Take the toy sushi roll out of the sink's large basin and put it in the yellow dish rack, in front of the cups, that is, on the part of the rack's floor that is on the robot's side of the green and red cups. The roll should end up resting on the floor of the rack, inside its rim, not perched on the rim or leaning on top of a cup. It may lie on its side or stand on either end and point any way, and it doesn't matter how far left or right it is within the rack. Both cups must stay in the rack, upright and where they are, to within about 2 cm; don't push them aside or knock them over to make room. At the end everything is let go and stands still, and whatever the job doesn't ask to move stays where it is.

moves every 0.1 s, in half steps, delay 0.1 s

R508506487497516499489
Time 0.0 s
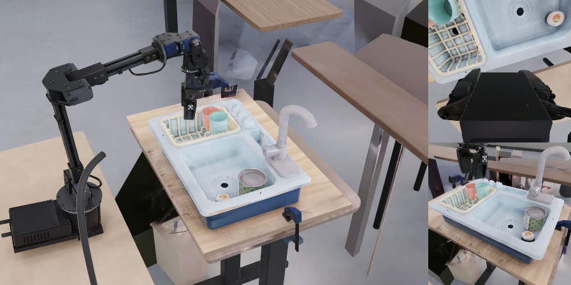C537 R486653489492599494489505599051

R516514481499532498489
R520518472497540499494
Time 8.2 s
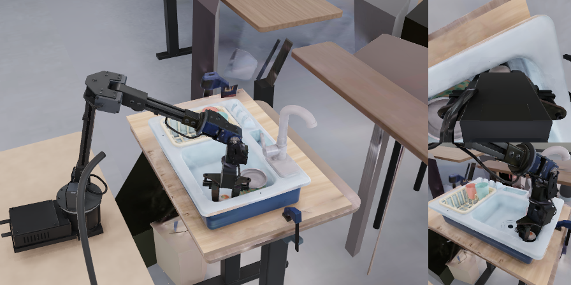C537 R507690455486599496599514498029

R488432542504464495500
R498448536502474492500
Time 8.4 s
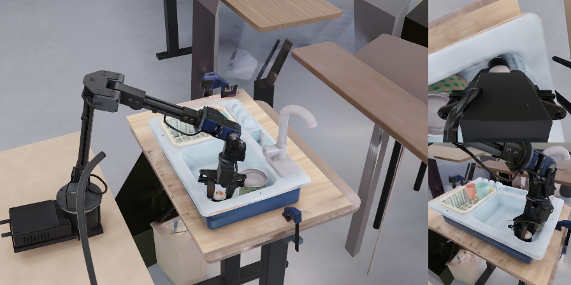C537 R504687457482598496598518506029

R503468515500488493500
R504484502499496496500
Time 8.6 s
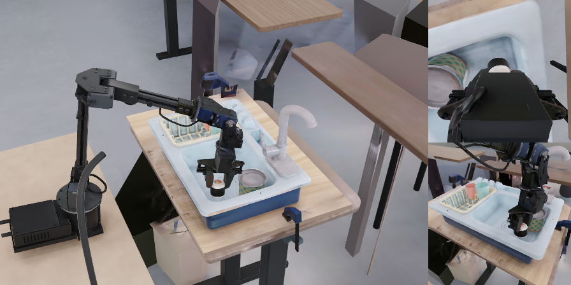C537 R504684460485599495598516513029

R504484502
R504484502
R503484501
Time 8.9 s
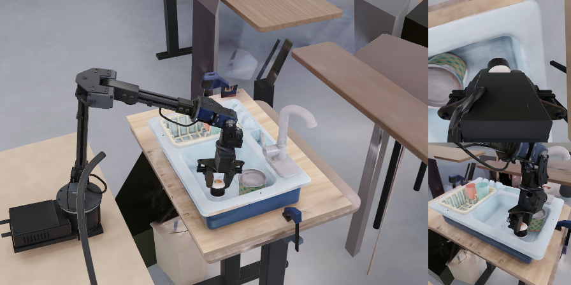C537 R504684460485599495598516513029

R501488502
R503492501
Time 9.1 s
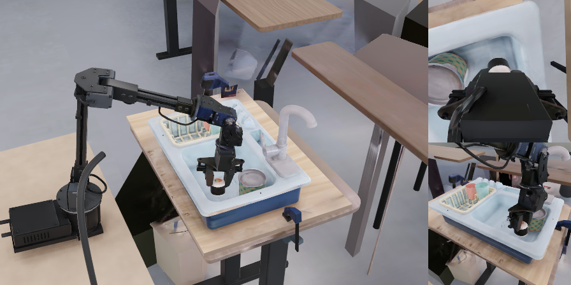C537 R504683460486599495598515514029

R503496501
hold
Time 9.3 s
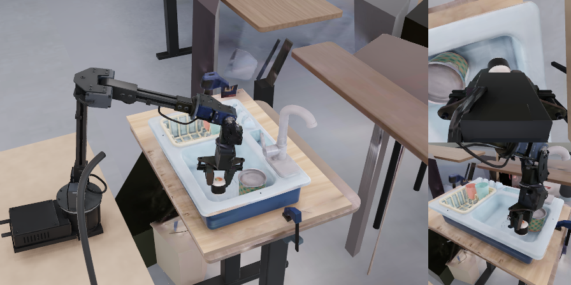C537 R504682460486599495598514514029

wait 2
R491480526502484499500
R481462550502468499500
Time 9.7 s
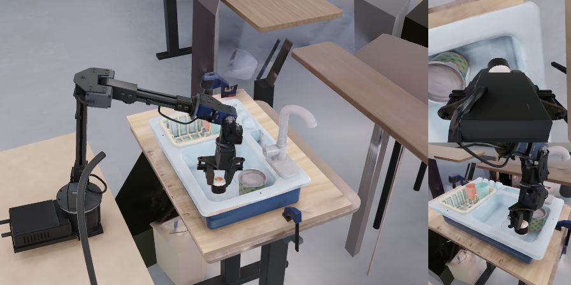C537 R504682461486599495598515516029

R478456566502462496500
R479462568504462495500
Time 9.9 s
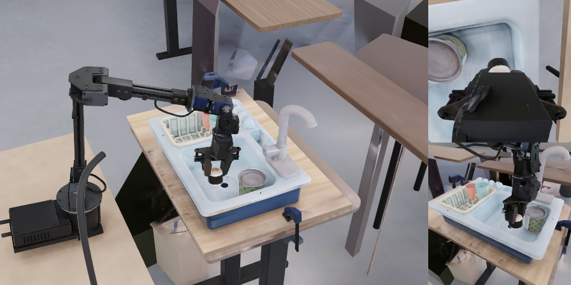C537 R502678466487599494595514528029

R484478547503474498500
R482480549502474499500
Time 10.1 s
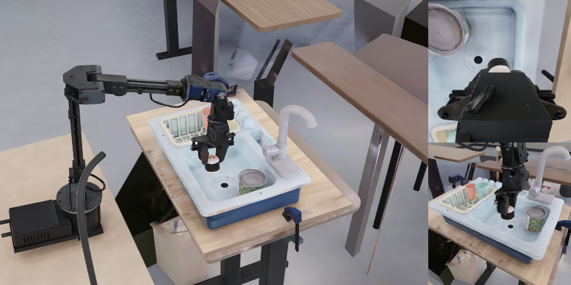C537 R500674472489599494591513539029

R476480558502468499500
R481484550503476498500
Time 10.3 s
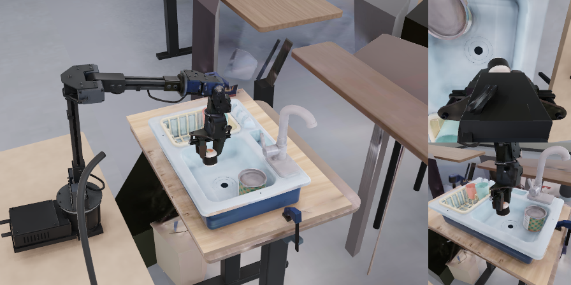C537 R498673477490599493587513547029

R481488550501474497500
R478486559501470497500
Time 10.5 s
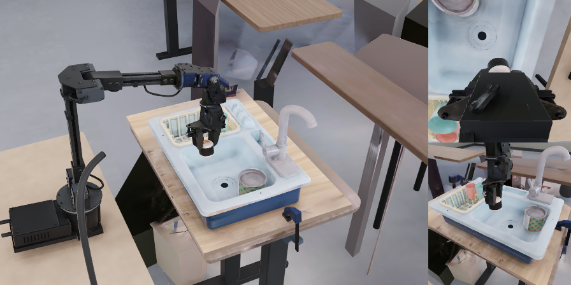C537 R497671482491599493583511555029

R482488549503476498500
R479494551502474499500
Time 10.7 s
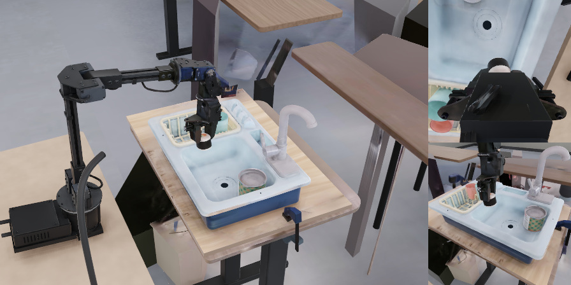C537 R495670488493599492577510563029

R476496560502468499500
R481498550502474499500
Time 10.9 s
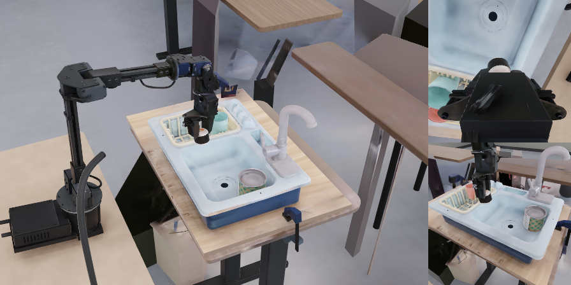C537 R493669492495600493572509569029

R480504552502474499500
R477512562500470500500
